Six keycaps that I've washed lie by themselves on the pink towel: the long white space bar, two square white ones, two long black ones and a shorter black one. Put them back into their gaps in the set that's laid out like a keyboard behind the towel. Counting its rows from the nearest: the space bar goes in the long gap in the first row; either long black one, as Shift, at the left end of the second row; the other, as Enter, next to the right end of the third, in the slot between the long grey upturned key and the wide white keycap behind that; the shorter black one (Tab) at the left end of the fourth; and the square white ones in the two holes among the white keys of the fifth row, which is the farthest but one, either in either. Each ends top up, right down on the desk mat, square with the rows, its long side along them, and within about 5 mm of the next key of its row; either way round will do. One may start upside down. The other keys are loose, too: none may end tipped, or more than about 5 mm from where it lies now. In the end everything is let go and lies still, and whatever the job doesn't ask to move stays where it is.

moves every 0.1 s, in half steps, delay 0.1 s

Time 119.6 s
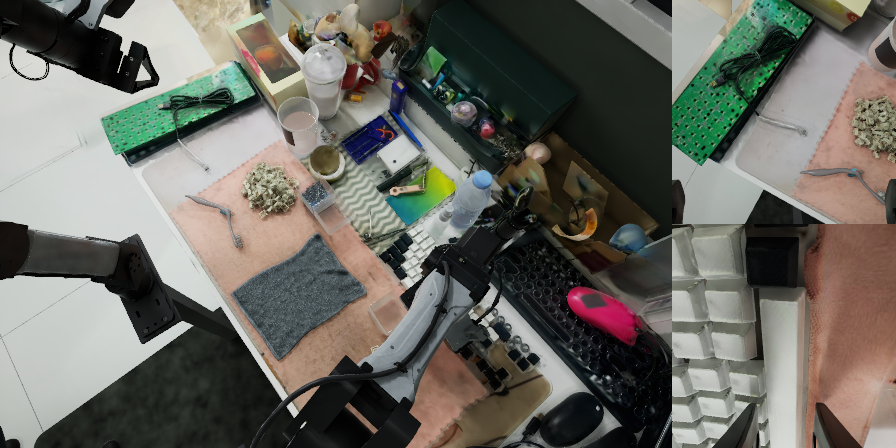C568 R543694288503600505419505442028 L420622365518588544592501460098

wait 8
R506474506505500496500
R511450512511500491500
R513422516514500486500
R515396517519500482500
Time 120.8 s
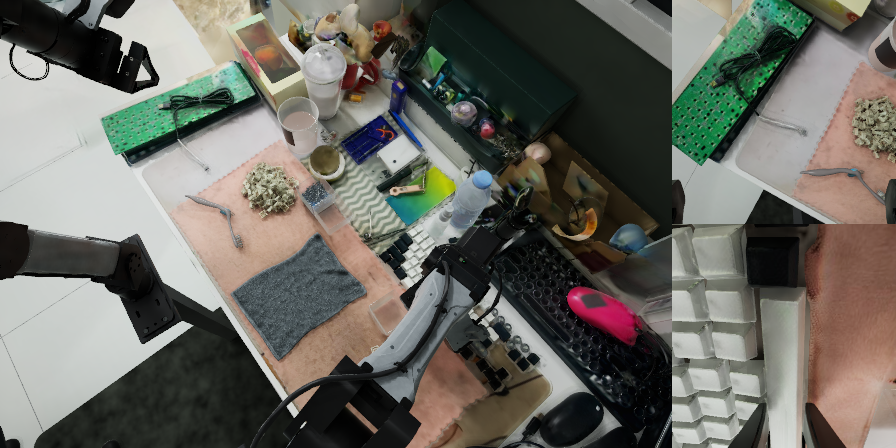C568 R543694288503600505419505442018 L420622365518588544592501460098

R493370493512492482500
R467358466503484485500
R438388435490472486500
R415430418481464485500
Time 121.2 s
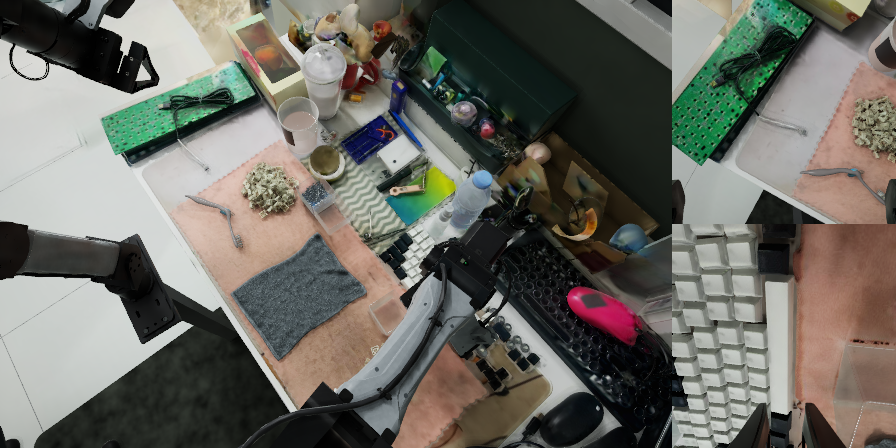C568 R541679284507600507421510440018 L420622365518588544592501460098

R399468402473458487500
R398482397468456486500
R403482393471458483500
R406480392472458481500
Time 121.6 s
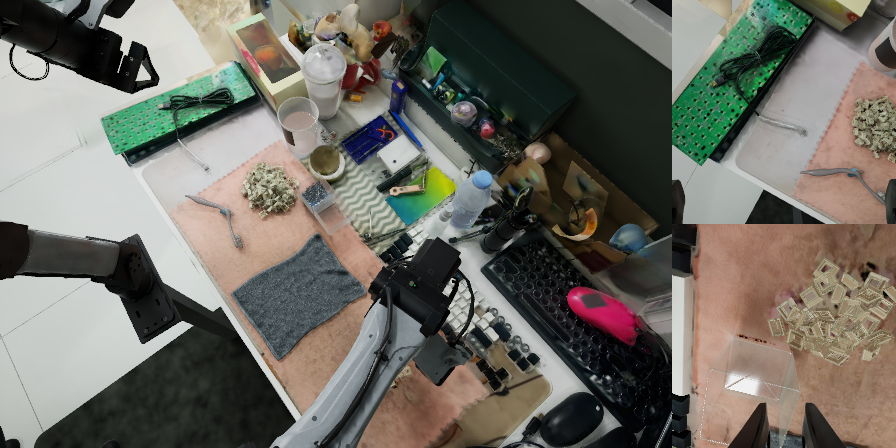C568 R524675269510599494434502425018 L420622365518588544592501460098

R409494394473458480500
R414510398472458477500
R437540418475464479500
R461558443483470479500
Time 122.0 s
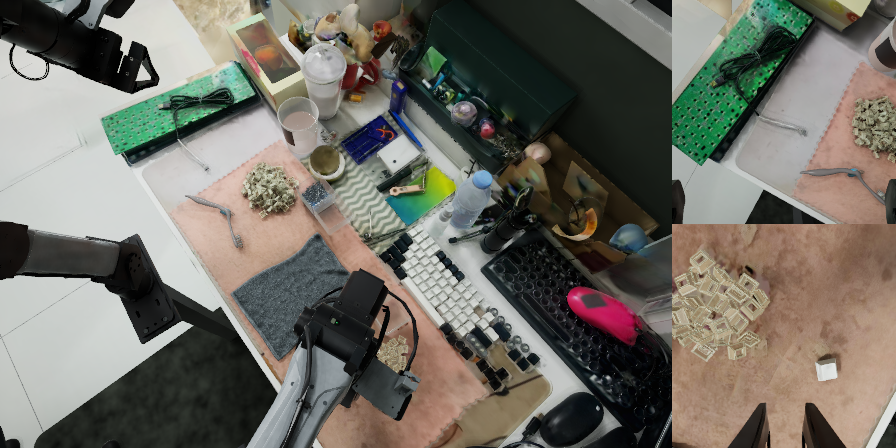C568 R507676253520596481452493412018 L420622365518588544592501460098

R484556466489482483500
R492544476495490489500
R501520488500494493500
R499508490498496496500
